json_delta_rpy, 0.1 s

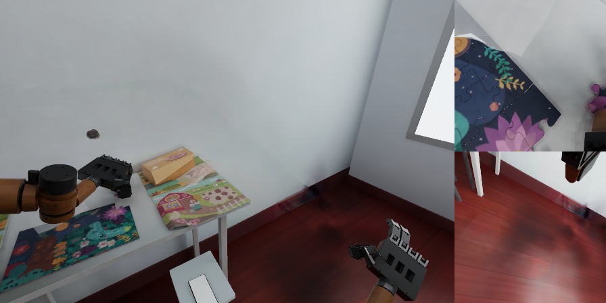R 668 -516 -141, 69 14 -71, -17 99 3, 150, tips -94 -46 167, -184 -206 115, -161 -231 111, -37 -90 42, -19 -109 34. L 830 446 9, 10 10 -99, 85 52 14, 30, tips -96 82 141, -93 109 141, -66 124 145, -37 91 42, -18 109 35. Base. Camera 83 1 530, 91 1 -41, 1 -100 -1

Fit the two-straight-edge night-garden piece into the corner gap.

{"left": {"position": {"x": -2.8, "y": -1.8, "z": 0.1}, "grip": 0.19}}
